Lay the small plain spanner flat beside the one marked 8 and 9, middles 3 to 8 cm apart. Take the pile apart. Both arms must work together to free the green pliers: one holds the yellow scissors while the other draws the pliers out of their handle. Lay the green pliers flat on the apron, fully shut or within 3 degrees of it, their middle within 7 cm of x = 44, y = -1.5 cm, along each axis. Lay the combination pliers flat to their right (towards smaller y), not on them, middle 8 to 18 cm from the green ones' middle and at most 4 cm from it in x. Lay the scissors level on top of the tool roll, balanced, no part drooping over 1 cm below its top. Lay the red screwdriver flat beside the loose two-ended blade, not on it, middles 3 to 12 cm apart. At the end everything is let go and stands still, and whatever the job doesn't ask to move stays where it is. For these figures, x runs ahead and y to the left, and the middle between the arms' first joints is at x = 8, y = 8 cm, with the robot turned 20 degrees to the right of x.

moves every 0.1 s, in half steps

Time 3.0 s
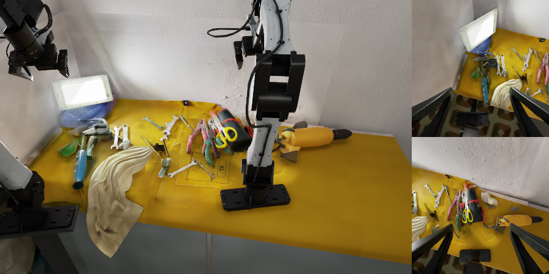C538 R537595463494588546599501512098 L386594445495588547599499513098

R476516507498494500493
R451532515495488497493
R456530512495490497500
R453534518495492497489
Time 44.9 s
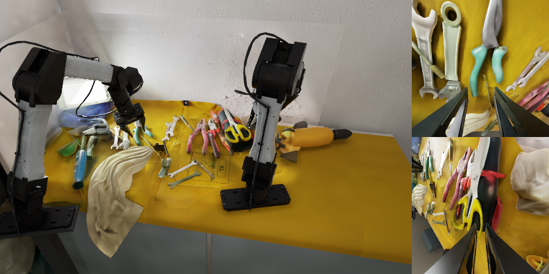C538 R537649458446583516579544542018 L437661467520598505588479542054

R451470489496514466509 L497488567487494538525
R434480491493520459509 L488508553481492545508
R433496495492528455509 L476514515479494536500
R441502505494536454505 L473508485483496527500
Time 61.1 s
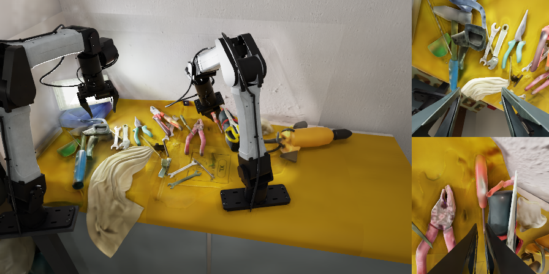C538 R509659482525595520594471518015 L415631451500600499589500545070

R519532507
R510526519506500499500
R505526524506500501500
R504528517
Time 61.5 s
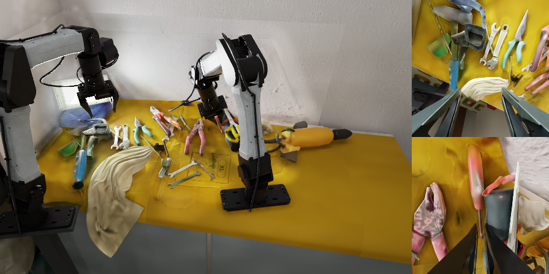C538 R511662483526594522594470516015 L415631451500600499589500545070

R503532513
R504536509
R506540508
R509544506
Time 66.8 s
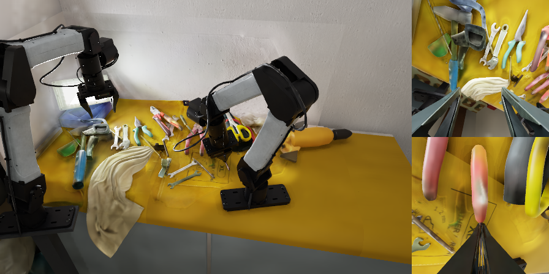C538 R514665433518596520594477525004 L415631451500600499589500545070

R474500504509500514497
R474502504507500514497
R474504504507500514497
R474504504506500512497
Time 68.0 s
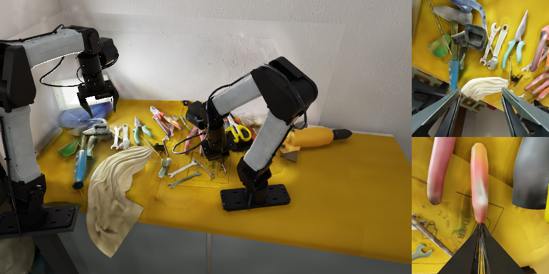C538 R512667433514596522595481524004 L415631451500600499589500545070

R492494500
R494494501
R497494503
R499494504
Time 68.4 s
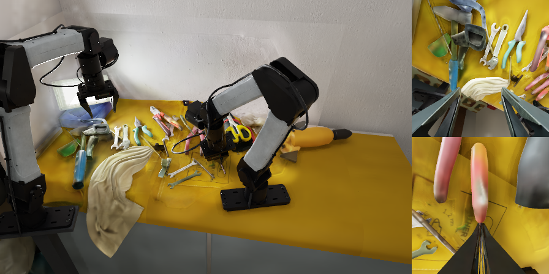C538 R511667433512597522595482525004 L415631451500600499589500545070

R501496504
R501496504
R501498504
R501498504
R501498502
R501498502
R501498502
R501498502
R501498502
hold
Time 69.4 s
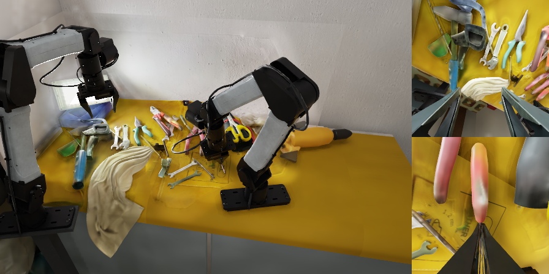C538 R511667433512597523595482524004 L415631451500600499589500545070

hold
hold
hold
R500498502500500502519
R500498502500500502519
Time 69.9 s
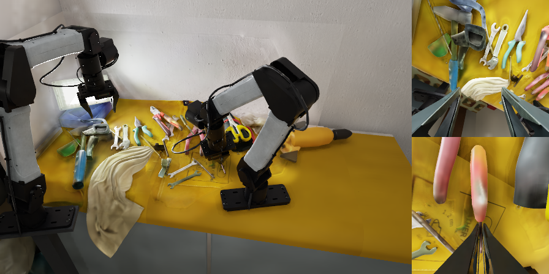C538 R511667433512597523595482524015 L415631451500600499589500545070

R500498502500500502514
hold
hold
hold
R498478491
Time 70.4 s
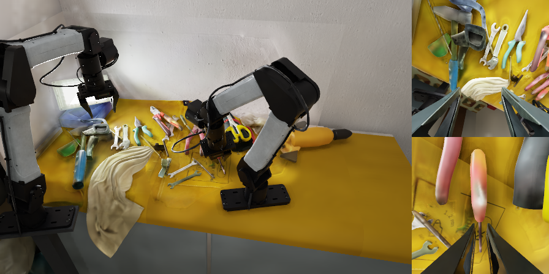C538 R511666433512596523595482524022 L415631451500600499589500545070

R495454486
R495422485500500500508
R501408480498500500508
R517398473495502495515
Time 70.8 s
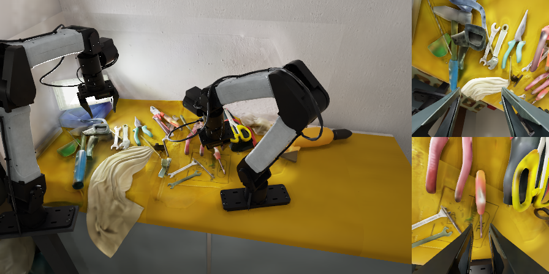C538 R509653434508596527596485525032 L415631451500600499589500545070

R530394470492504492511
R532406470490502489506
R532420470490502489500
R529458474488502489500
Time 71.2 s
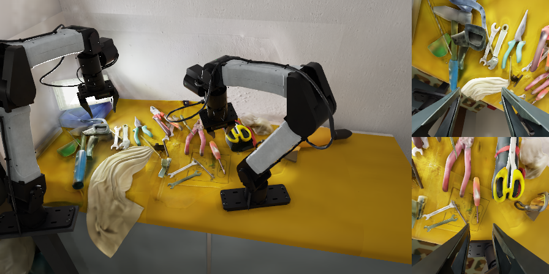C538 R510636432508596527596485524040 L415631451500600499589500545070

R523484479490502489500
R518502484492502492500
R511504490495500495500
R505502495
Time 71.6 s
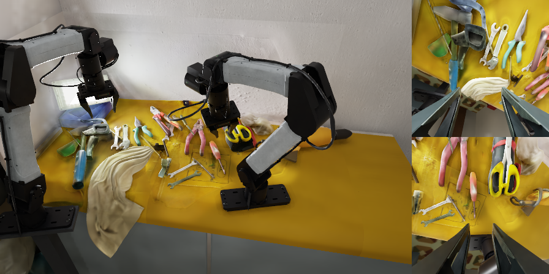C538 R512635430511596524595483525040 L415631451500600499589500545070

R503502497
R503502497
hold
hold
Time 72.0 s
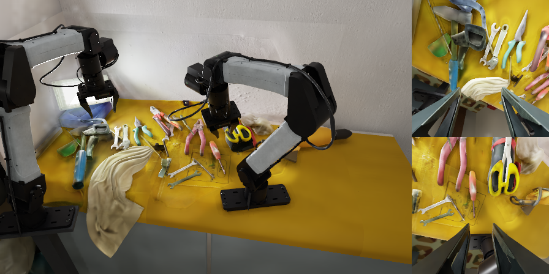C538 R513635430512597523595482525040 L415631451500600499589500545070

hold
hold
hold
hold
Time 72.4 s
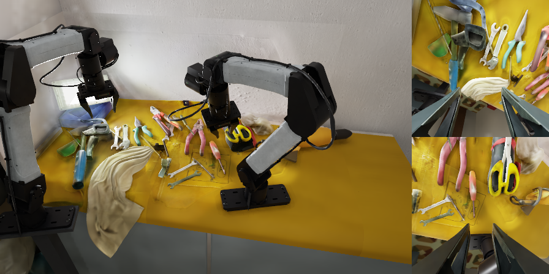C538 R513635430512597523595482525040 L415631451500600499589500545070

hold
hold
hold
hold
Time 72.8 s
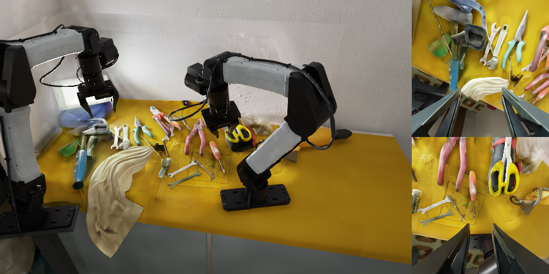C538 R513635430512597523595482525040 L415631451500600499589500545070

hold
hold
hold
hold
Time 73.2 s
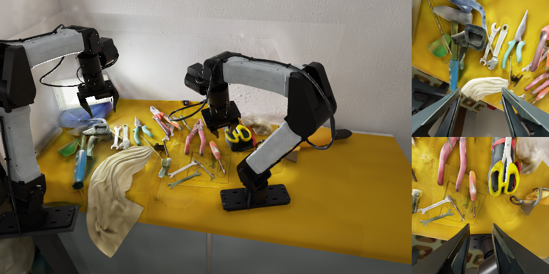C538 R513635430512597523595482525040 L415631451500600499589500545070

done
